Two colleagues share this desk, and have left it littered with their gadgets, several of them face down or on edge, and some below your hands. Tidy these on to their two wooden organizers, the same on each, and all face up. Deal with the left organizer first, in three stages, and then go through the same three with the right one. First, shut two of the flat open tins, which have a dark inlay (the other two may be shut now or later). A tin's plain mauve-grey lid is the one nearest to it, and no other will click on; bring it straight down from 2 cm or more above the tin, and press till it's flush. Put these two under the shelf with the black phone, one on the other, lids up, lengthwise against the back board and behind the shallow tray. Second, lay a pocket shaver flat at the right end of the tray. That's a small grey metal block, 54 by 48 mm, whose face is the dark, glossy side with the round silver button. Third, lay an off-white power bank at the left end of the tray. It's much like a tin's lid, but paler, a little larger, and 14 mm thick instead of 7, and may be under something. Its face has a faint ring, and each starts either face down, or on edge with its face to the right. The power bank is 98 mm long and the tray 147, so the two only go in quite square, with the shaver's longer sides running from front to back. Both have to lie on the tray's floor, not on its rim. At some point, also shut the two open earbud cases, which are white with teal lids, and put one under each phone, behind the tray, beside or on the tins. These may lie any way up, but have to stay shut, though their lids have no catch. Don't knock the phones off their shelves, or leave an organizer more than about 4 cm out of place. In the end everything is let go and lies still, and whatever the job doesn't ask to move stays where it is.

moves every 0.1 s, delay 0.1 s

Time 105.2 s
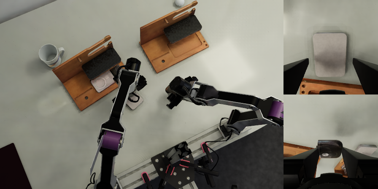C576 R532836344466588533431501428048 L486847337499600497426497433083

R519494552500511501490
R520497555500511501490
R522500560501512501490
R524502562501513501490
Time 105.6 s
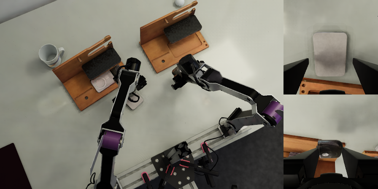C576 R539834364470588538422500437048 L486847337499600498426497432083

R524509562500512500490
R523516562500511500490
R527520558500509500490
R530521554499507500490
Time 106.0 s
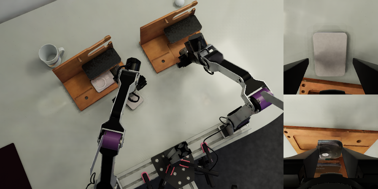C576 R548838386475587542414501448048 L486847337499600498426497432083

R529516542499505500490
R524511533
R513505517
R504499509
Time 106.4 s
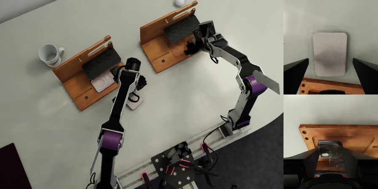C576 R558845400478588542412500453048 L486847337499600498426497432083

R500497504
R498496503
R498497502
R498496503
R499497502
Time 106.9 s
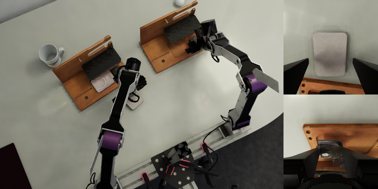C576 R559845401478588542411500454048 L486847337499600498426497432083

R499498501
hold
hold
R500505506 L500509500
R500512512 L500517500
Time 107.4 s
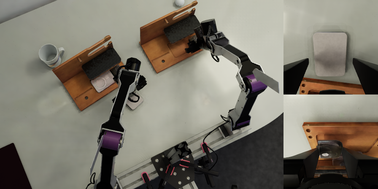C576 R559845402478588543412500453048 L486847338499600498426498432083

R501514510 L499521498
R503516503 L499521497
R502511500499501500514 L499513497499500500493
R501506499499500500510 L500506498500500500493
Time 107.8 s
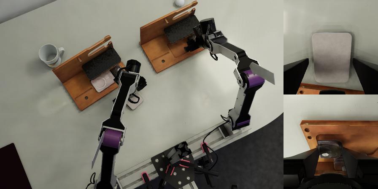C576 R558848405477587543412501453048 L486853338499600499426499432082

R502504499499500500508 L500502498500500500460
R502504498 L500501499500500500460
R505491492 L500501499499500500460
R507478487 L500502499499500500460
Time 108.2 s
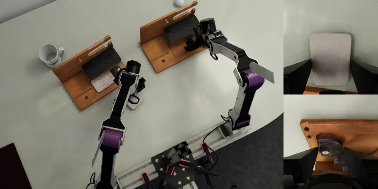C576 R558848405477587544412500453057 L486854338499600499427499432066

R504458481502497502506 L500488500500500499460
R499445479504494504506 L500476499
R494437477506491506512 L507470502500496494490
R490435478508489508509 L516468509502492489490
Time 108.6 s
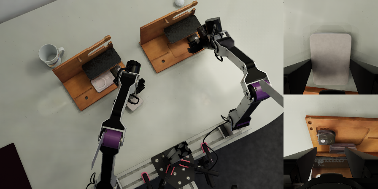C576 R558833398471586543415498447064 L486851336499600496427497432066

R486435475509488509514 L524472512502487481490
R485436473509487510510 L530476513501483476490
R480442466511482513509 L531473513499482473490
R476448460513478515505 L532469513498483471490
